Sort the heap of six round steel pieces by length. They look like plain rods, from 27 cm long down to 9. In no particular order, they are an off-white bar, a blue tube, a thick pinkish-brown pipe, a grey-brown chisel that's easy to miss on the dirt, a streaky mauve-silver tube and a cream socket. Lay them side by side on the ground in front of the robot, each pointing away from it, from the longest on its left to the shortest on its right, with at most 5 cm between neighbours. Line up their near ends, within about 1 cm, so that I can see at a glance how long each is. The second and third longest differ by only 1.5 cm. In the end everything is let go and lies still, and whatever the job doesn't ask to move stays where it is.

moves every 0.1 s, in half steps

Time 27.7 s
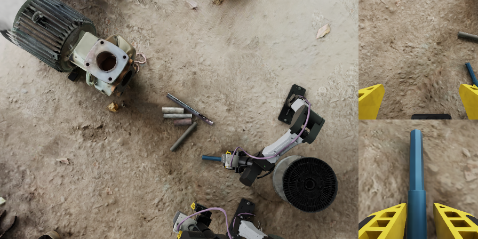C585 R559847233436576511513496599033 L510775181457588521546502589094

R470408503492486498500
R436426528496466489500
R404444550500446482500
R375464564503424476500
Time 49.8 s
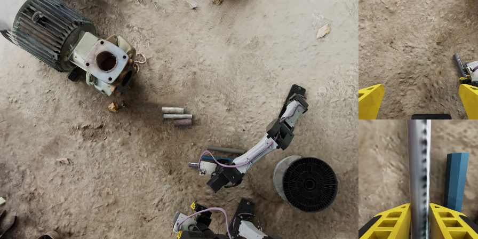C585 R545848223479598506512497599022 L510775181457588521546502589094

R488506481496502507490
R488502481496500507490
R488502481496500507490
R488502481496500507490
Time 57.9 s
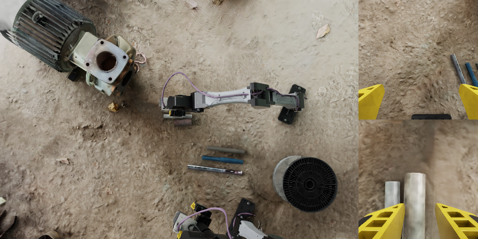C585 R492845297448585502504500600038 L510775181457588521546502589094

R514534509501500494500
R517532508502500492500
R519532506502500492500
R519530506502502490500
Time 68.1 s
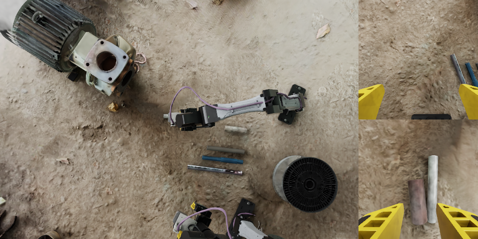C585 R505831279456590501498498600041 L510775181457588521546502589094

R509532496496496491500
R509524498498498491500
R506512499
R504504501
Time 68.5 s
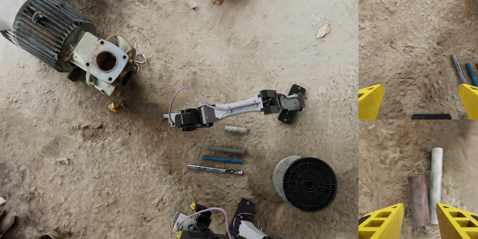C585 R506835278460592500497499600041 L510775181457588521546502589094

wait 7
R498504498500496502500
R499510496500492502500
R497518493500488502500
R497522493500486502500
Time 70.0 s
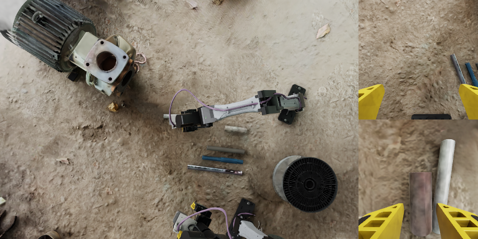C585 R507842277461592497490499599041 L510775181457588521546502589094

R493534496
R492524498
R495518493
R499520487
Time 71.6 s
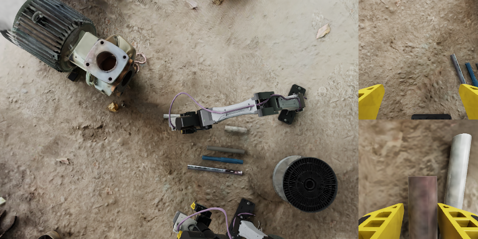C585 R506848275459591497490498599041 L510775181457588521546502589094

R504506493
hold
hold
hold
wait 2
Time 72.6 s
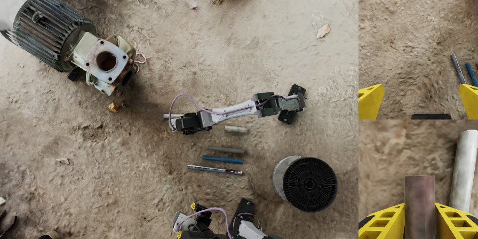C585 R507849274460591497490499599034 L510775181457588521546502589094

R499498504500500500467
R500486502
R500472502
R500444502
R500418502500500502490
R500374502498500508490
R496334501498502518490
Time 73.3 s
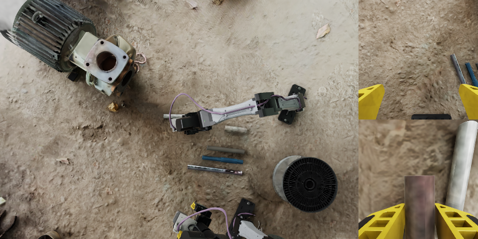C585 R509847275465594497489499599034 L510775181457588521546502589094

R532306505496506526490
R567280511495510532490
R617304517493514531490
R641346520495516530490
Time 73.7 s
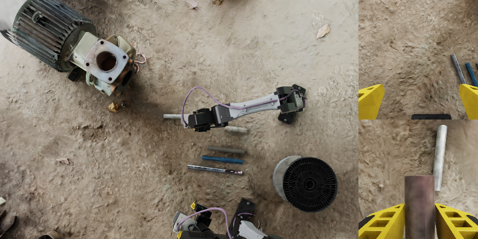C585 R525825277461592497493501600034 L510775181457588521546502589094

R657412522497520522490
R653454523498522518490
R637472521498524518490
R622472522499524520490
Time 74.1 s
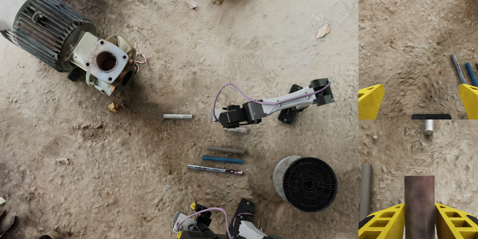C585 R556825281465594500501500600034 L510775181457588521546502589094

R596466520499522522490
R580468518499520520490
R554484516500516516490
R542504514503514513490
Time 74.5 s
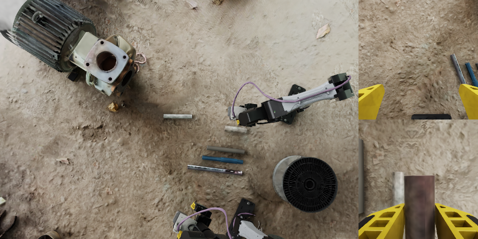C585 R572825282463593502508501600034 L510775181457588521546502589094

R522526511504512509490
R502534509503508513490
R481532504502506519490
R467532501501504523490
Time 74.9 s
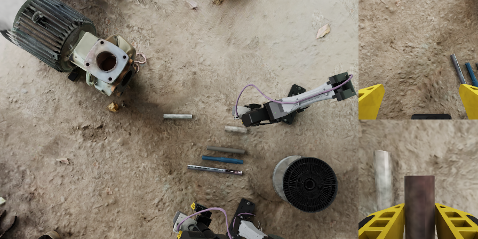C585 R580837284469595505511499599034 L510775181457588521546502589094

R459528499501504523490
R458528496501504523490
R458518496501504523490
R460510497501502523490
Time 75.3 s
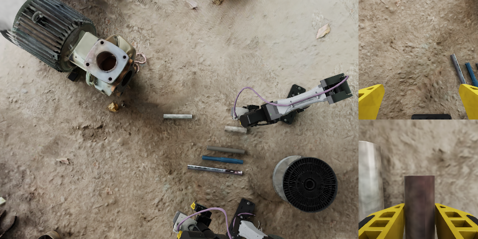C585 R580846284468595505512499599034 L510775181457588521546502589094

R460500497501502523490
R462494497501502521490
R463490500502502519490
R471490500503502515490
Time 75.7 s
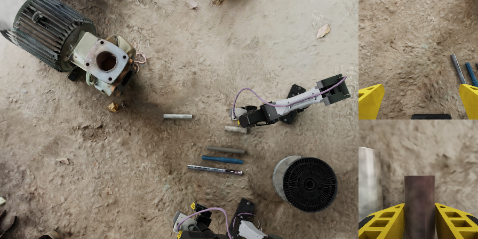C585 R578848284464593504512500599034 L510775181457588521546502589094

R477490501501502513490
R481490502502502511490
R485490503502502509490
R487490503502502509490
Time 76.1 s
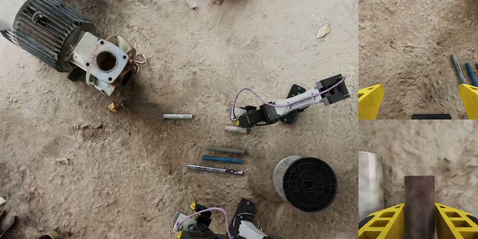C585 R577848284462593504512501599034 L510775181457588521546502589094

R487490503503502507490
R487490503503502507490
R489490504503502507490
R489490504503502507490
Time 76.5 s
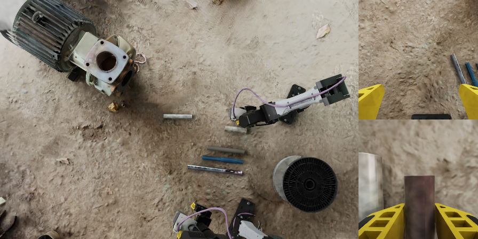C585 R576848284462592504512500599034 L510775181457588521546502589094

R489490504503502507490
R489490502501500506490
R490490500
R492492498
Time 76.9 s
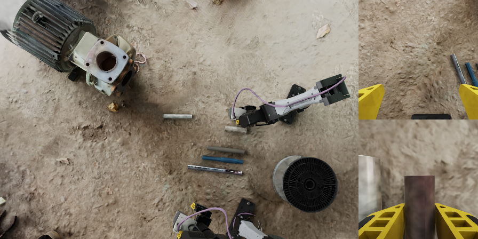C585 R576848284461592506513499599034 L510775181457588521546502589094

R492492498
R494492499
R496494499
R496494499
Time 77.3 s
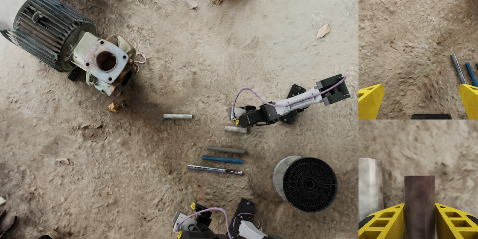C585 R575848284460592505513500599034 L510775181457588521546502589094

R498496500
hold
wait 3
R500500498500500500514
R500500498500500500511
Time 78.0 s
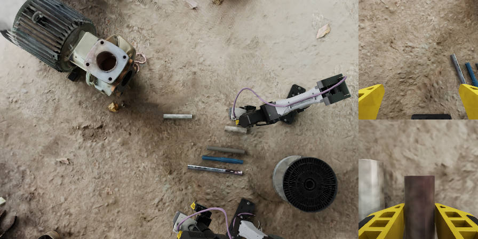C585 R575847284459591505513500599039 L510775181457588521546502589094

R500500500500500500510
R504504501
R508508502501500494500
R510508502502500492500
R508496502501500494500
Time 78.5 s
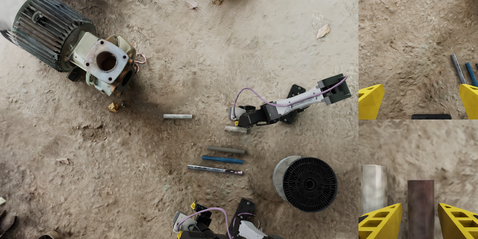C585 R574846284457590505513501599045 L510775181457588521546502589094

R506484501
R506468501
R506454501
R495444503
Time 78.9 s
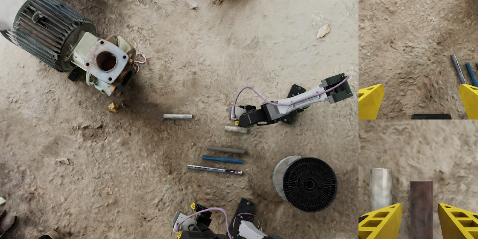C585 R573841284457590505513501599045 L510775181457588521546502589094

R485444503
R443456505502496492490
R408470510502494490490
R366494512503492488494
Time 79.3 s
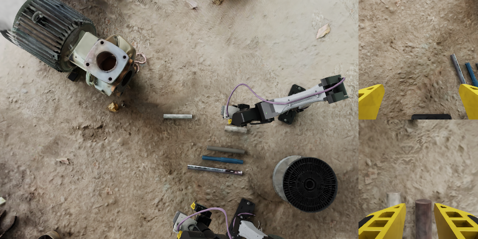C585 R560832284456590506513500599035 L510775181457588521546502589094

R345508505500486490500
R331512502500484492500
R325512501499482494500
R338514500497484493500
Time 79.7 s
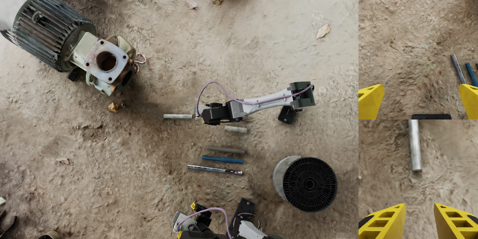C585 R533832286456590506510498600035 L510775181457588521546502589094

R352520501498484491500
R383526500498486489500
R405532501497488487500
R440534501497490485500
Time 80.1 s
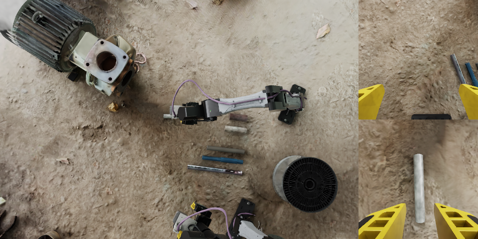C585 R506831286453588504505498600035 L510775181457588521546502589094

R459536499497492485500
R486534499498494483500
R500532498497494485500
R511532498497496485500
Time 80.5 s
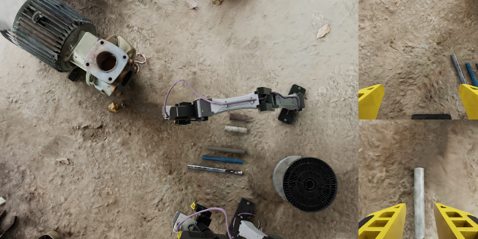C585 R499832286455589503502497600035 L510775181457588521546502589094

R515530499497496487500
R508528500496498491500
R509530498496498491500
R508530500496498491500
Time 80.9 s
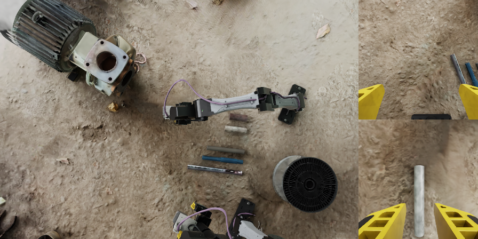C585 R499833286456590503502497600035 L510775181457588521546502589094

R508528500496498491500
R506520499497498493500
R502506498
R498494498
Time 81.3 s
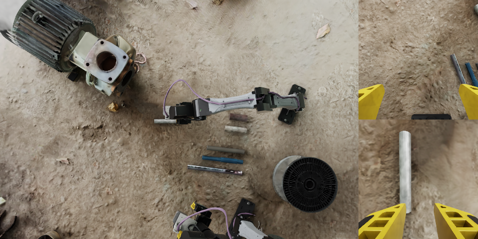C585 R501837286461592501501499600035 L510775181457588521546502589094

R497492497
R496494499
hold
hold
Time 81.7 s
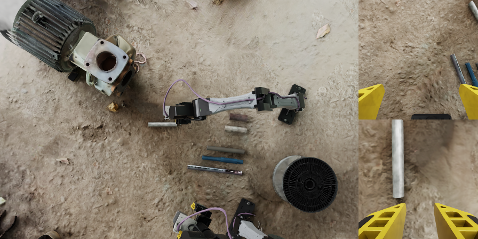C585 R500836286460592501500499600035 L510775181457588521546502589094

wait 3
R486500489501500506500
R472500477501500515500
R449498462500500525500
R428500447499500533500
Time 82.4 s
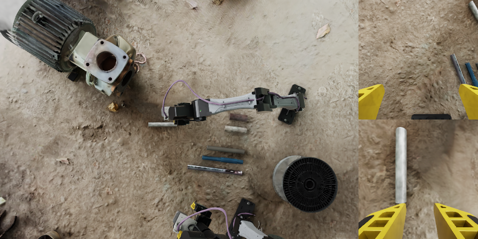C585 R497835284455589500500499600035 L510775181457588521546502589094

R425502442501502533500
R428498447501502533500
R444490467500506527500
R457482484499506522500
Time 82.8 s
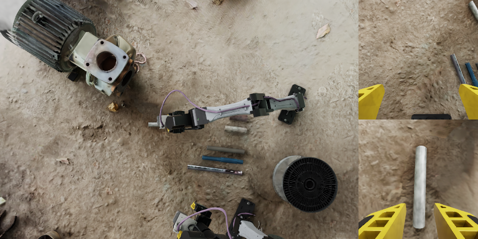C585 R490838276446584499497499600035 L510775181457588521546502589094

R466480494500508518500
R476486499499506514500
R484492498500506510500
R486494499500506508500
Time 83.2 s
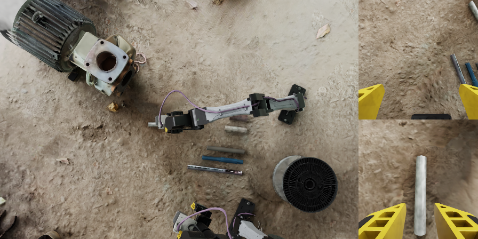C585 R487836276442582499498499600035 L510775181457588521546502589094

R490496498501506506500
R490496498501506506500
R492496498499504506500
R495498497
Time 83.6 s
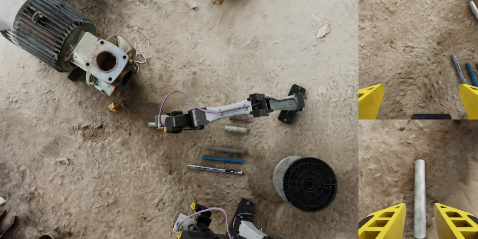C585 R486835276440580501500499600035 L510775181457588521546502589094

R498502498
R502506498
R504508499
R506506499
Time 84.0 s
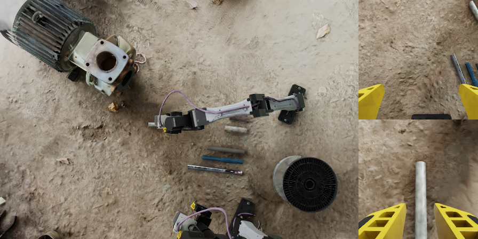C585 R485835276439579501501500600035 L510775181457588521546502589094

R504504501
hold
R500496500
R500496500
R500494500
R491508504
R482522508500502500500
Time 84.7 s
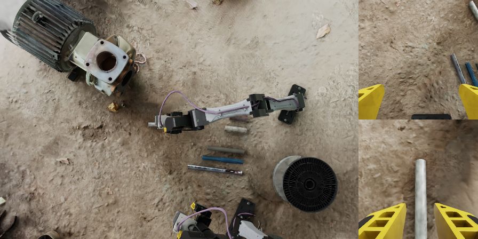C585 R486837276440580501501499600035 L510775181457588521546502589094

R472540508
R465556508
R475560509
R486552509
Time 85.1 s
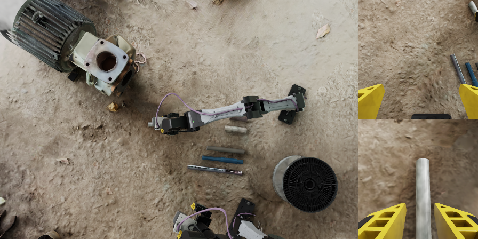C585 R482846275441581501501499600035 L510775181457588521546502589094

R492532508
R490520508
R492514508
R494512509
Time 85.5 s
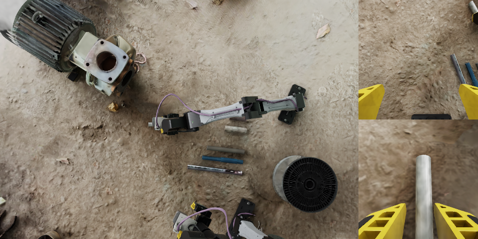C585 R481848275440580501501499600035 L510775181457588521546502589094

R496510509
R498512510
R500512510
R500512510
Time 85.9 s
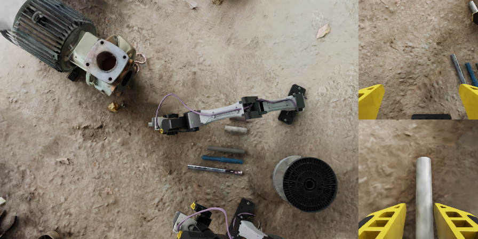C585 R481848275439579501501500600035 L510775181457588521546502589094

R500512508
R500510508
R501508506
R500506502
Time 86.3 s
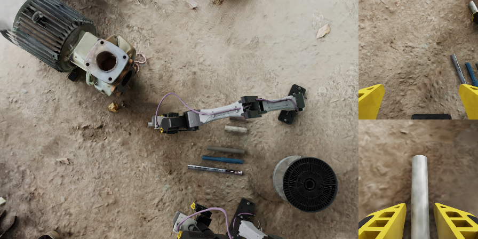C585 R481849276440580501501500600035 L510775181457588521546502589094

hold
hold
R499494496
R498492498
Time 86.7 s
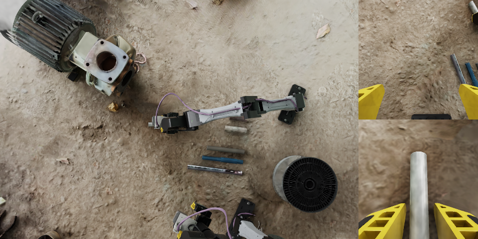C585 R481850277440580501501499600035 L510775181457588521546502589094

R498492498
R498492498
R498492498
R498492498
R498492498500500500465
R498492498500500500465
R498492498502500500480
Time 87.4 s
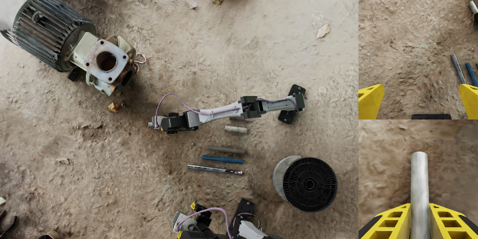C585 R481850276441580501501499600021 L510775181457588521546502589094

R498492500502500502480
R498492500502500502480
R498482502
R498472502
R498446502
R496422501
